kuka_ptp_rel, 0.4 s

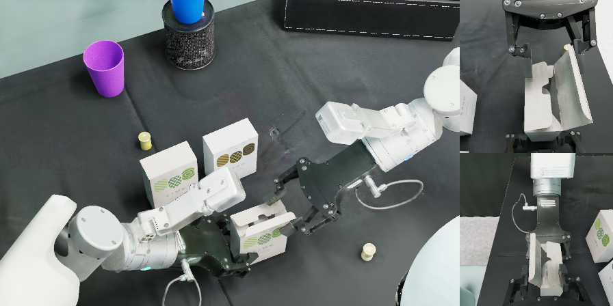R joints 60 51 -83 -92 47 3 45, 385 -14 127, -3 87 -50, 100 3 -1, 42. L joints -50 43 75 -83 -31 8 -46, 397 41 44, 2 -77 -64, -100 -3 0, 36. Camera 6 207 961, 50 -19 -85, -36 -93 0

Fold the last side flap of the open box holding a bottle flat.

R: PTP_REL {A1 -0.77, A2 -0.01, A3 -0.36, A4 0.20, A5 -0.69, A6 -1.03, A7 -0.79}
R: GRIP(28.1)
L: GRIP(33.1)
